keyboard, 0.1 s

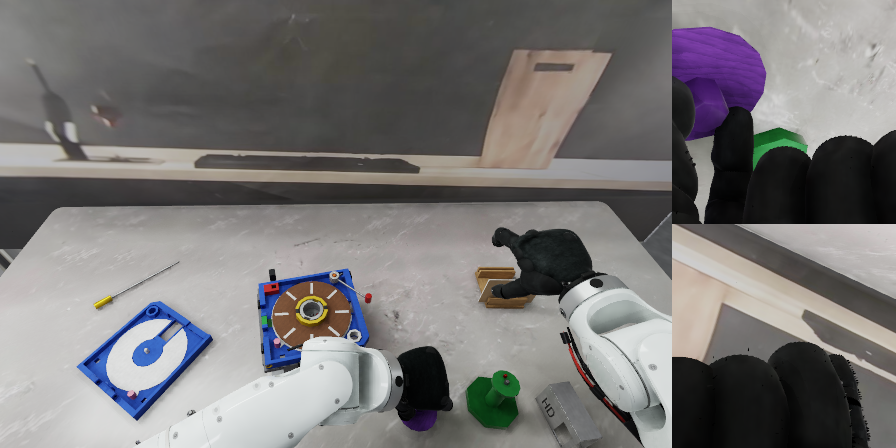R 299 486 392, -36 85 38, -16 34 -92, 67, tips -23 -108 192, -6 -194 204, 2 -129 114, 45 -151 89, 21 -128 75. L 147 658 229, 5 99 -13, 86 2 50, 18, tips -20 146 203, -20 164 190, -16 130 115, -2 131 104, 11 127 97. Camera 711, 0 70 72, 100 -1 0

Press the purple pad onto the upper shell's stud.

R> z2 L> a18 r22 w3 q1 x18
